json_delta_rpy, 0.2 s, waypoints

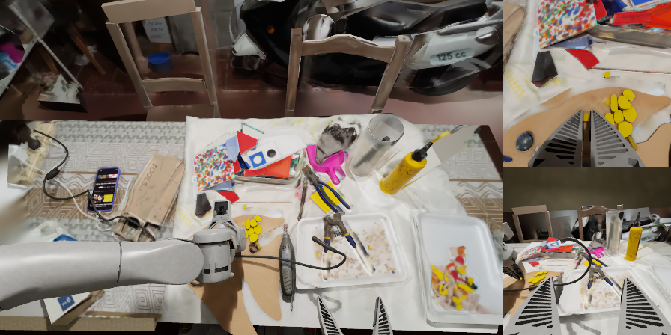R 360 -252 168, 94 1 -35, 0 -100 -3, 119. L 548 34 28, 37 3 -93, 8 -100 0, 11. Camera 330 -66 813, 49 5 -87, 3 -100 -4

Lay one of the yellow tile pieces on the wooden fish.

{"left": {"position": {"x": -0.2, "y": 0.5, "z": -2.8}, "rotation": {"roll": -0.2, "pitch": 0.0, "yaw": -0.2}, "grip": 0.00}}
